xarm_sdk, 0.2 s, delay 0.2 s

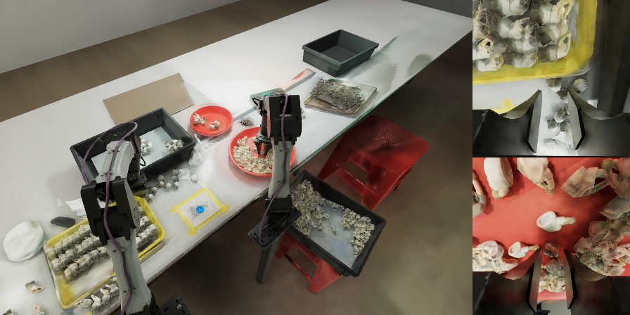R 273 -452 19, 0 1 -100, -88 -47 0, 27. L 396 72 72, 7 32 -94, 99 -13 2, 33. Camera -211 120 837, 50 -42 -76, -65 -76 0
right.set_servo_cartesian([273.2, -452.5, 18.9, -179.8, 0.3, -61.8])
right.set_gripper_position(266)
left.set_servo_cartesian([396.5, 71.9, 72.2, 178.6, -19.1, 82.8])
left.set_gripper_position(326)

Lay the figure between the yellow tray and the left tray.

right.set_servo_cartesian([273.3, -452.5, 19.0, -179.8, 0.3, -61.8])
right.set_gripper_position(259)
left.set_servo_cartesian([400.7, 56.4, 56.2, 176.6, -17.2, 84.7])
left.set_gripper_position(319)
